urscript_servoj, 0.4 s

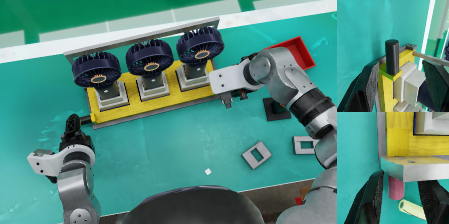R joints -49 -50 47 20 -5 11 62, 314 -164 23, 15 29 -94, 98 7 17, 34. L joints 7 7 1 -34 -93 -6 55, 269 187 63, 77 8 -63, 63 4 77, 47. Camera 98 16 731, 24 -4 -97, -17 -99 0
servoj([-0.8570, -0.8783, 0.8149, 0.3433, -0.0855, 0.1963, 1.0738]) # right
rq_move(149) # right
servoj([0.1303, 0.1190, 0.0113, -0.5942, -1.6314, -0.0966, 0.9647]) # left
rq_move(108) # left

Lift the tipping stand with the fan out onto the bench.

servoj([-0.8399, -1.0052, 0.7602, 0.1805, -0.0328, 0.3179, 1.1353]) # right
rq_move(147) # right
servoj([0.1315, 0.1157, 0.0066, -0.5885, -1.6379, -0.0945, 0.9668]) # left
rq_move(106) # left
